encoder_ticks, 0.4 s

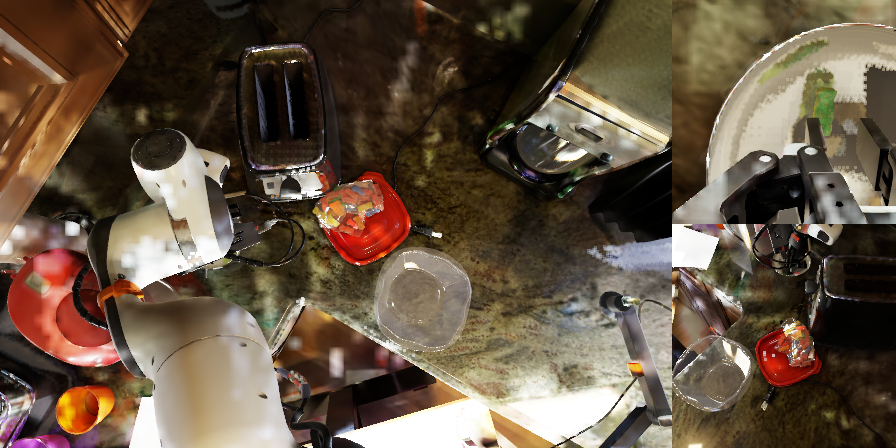R joints 12 21 0 -113 8 124 -5, 539 136 34, -24 8 -97, -17 98 12, 25. Camera 384 -60 996, 13 -4 -99, -25 -97 0
2179,2285,2047,759,2137,3455,1993,25

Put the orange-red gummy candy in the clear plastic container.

2177,2281,2050,754,2137,3453,1989,25
